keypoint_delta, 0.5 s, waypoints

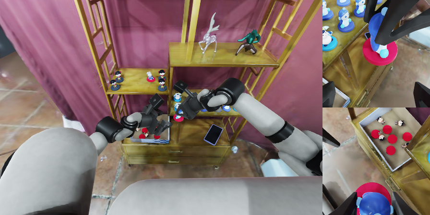R 85 447 439, -50 77 39, 60 -1 80, 32. L 22 463 407, 77 46 45, 51 0 -86, 72. Base. Camera 891, 1 70 72, 100 -1 0

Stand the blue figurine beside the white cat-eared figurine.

R486497499505500501486501483 L500500500498500504503500496 B500500500
